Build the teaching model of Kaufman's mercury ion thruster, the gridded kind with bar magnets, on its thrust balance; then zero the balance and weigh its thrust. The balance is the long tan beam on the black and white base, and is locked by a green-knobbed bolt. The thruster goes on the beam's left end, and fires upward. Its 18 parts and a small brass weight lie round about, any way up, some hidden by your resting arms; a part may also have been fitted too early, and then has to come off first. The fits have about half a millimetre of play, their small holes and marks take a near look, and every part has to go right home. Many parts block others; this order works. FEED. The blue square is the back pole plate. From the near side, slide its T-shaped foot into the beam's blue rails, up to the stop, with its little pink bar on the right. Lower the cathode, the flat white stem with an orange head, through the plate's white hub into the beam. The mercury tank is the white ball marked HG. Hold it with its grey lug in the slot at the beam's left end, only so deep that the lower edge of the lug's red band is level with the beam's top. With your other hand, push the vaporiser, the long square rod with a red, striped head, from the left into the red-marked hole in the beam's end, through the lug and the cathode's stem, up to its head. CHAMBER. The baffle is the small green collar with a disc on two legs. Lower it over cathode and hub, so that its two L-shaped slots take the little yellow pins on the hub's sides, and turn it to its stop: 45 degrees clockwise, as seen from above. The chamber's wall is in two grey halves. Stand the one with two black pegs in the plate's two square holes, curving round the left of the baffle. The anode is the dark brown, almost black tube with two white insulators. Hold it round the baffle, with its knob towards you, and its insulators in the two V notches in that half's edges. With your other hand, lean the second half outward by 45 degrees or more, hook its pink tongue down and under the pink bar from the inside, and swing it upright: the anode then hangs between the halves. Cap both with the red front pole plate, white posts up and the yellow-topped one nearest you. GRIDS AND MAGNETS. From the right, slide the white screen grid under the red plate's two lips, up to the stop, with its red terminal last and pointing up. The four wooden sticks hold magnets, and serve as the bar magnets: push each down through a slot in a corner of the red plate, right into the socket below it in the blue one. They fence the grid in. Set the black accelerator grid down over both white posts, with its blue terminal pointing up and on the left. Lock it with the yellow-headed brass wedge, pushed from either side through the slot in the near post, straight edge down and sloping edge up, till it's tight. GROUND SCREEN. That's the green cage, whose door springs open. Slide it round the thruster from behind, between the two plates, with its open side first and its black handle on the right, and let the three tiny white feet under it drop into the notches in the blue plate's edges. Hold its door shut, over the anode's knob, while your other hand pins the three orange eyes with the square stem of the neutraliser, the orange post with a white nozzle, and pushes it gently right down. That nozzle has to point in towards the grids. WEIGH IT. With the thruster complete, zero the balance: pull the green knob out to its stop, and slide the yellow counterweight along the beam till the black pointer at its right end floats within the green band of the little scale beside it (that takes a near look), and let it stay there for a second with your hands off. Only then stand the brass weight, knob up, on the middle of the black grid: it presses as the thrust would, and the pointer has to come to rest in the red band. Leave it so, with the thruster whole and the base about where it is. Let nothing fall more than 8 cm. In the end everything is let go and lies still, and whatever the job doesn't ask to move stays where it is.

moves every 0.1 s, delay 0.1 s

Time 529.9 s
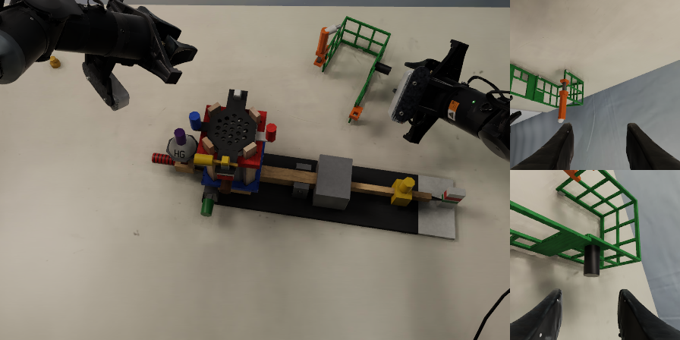C564 R563657375464552578532428562042 L473635370562565544442501581039

R489516526
R491515524
R494511517
R496508512
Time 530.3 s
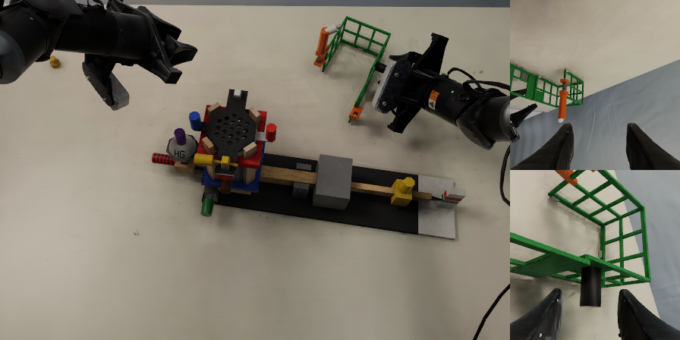C564 R559662383463551578532428562042 L473635370562565544442501581039

R498504506
R499502503
R500501501500501499483
R500501501500501499483
